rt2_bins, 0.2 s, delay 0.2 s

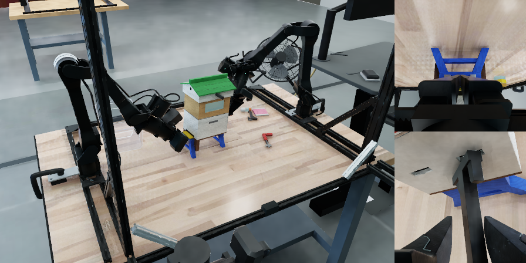R 50 -102 103, -44 63 -65, 86 9 -49, 21. L 12 116 64, 8 -77 -64, 99 10 0, 0. Camera -937 524 731, 76 -38 -52, -44 -90 0

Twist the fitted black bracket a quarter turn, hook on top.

0 128 128 128 129 143 129 188 128 128 128 128 128 128 254
